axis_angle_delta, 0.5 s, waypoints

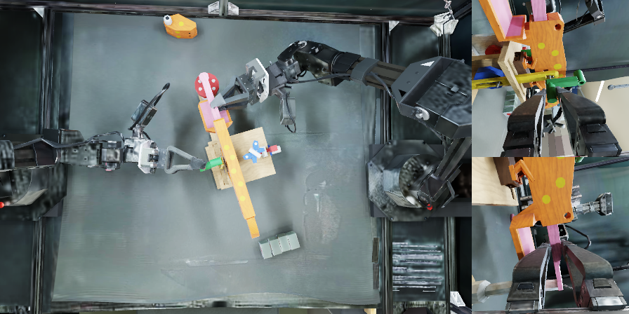R 152 12 167, -55 84 3, 14 6 99, 13. L 31 40 171, -5 -100 2, -3 3 100, 12. Camera 10 10 846, 5 -6 -100, 1 -100 6

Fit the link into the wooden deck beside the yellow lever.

right position: 0.0 0.0 0.0; rotation: -0.70 0.68 0.21 0.1; gripper: 0.0
left position: 0.3 -0.8 -0.2; rotation: 0.39 0.84 -0.36 0.3; gripper: 0.0
